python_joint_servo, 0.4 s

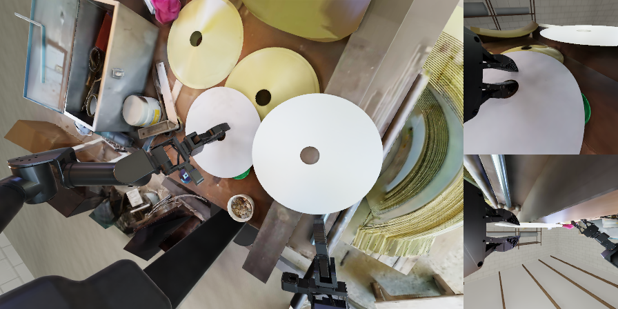R joints 9 -56 57 -74 57 -2 -69, 257 -257 125, 76 65 2, -2 0 100, 27. L joints 5 49 -57 -106 -53 31 -7, 316 162 34, 66 -29 -69, -64 28 -72, 26. Camera 468 -117 707, -30 28 -91, 48 -79 -40
right.servo_j([0.153, -0.975, 0.991, -1.288, 0.988, -0.038, -1.199])
right.gripper.move(0.027)
left.servo_j([0.095, 0.850, -0.996, -1.849, -0.925, 0.533, -0.130])
left.gripper.move(0.026)

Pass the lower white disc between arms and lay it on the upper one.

right.servo_j([0.254, -1.082, 0.964, -1.522, 0.961, 0.067, -1.124])
right.gripper.move(0.028)
left.servo_j([0.092, 0.847, -0.997, -1.845, -0.925, 0.532, -0.130])
left.gripper.move(0.027)
